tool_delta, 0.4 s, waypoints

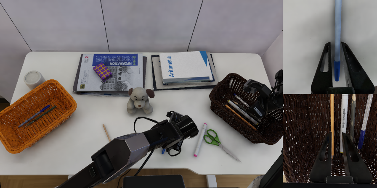R 447 778 370, -19 96 22, 74 0 67, 17. L 119 858 266, 11 96 27, 91 1 -41, 17. Camera 873, 1 87 49, 100 -2 0

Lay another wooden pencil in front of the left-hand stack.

R479494564504490501499 L502447457497502505507
